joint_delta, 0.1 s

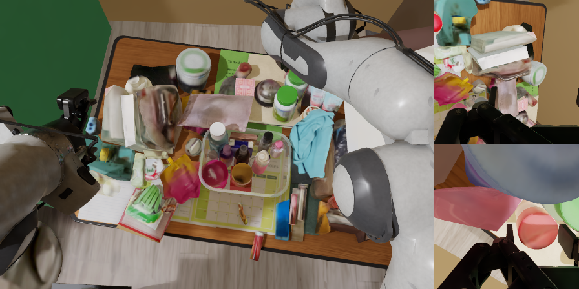R joints 8 38 2 -90 -3 126 -26, 678 -200 95, -5 -2 -100, -58 81 1, 54. L joints -27 -60 13 -165 27 137 62, 380 231 371, 57 -5 -82, 82 -6 57, 87. Camera 148 -10 1034, 29 1 -96, 4 -100 0

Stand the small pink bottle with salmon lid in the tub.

R501501499501500499500495 L500500500500500500500501
